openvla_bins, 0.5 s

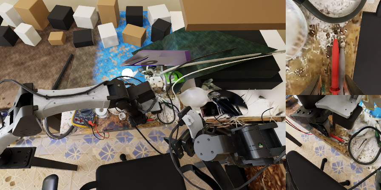R 114 121 541, -59 -11 80, 70 -56 44, 97. L 2 104 686, 33 49 81, 24 79 -57, 26. Camera 678, 0 -47 -88

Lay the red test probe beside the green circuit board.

128 128 128 128 128 128 255 69 102 94 146 152 121 70
